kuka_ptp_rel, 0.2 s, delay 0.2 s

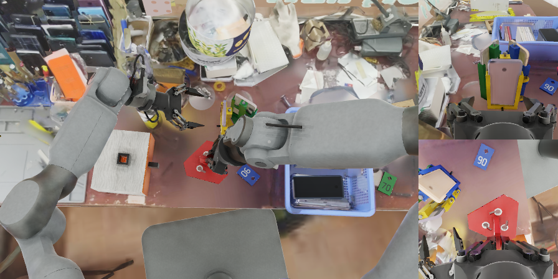R joints 63 59 -112 120 -68 29 -7, 380 -21 215, 15 33 -93, -90 43 1, 10. L joints 0 -67 48 -51 -32 -4 65, 540 -34 121, -14 -80 -59, -99 17 0, 89. Camera 177 11 1228, 24 -4 -97, -18 -98 0

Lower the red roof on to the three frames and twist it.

R: PTP_REL {A1 4.86, A2 -1.73, A3 -2.46, A4 0.27, A5 3.58, A6 1.33, A7 -0.02}
R: GRIP(0.0)
L: GRIP(89.4)
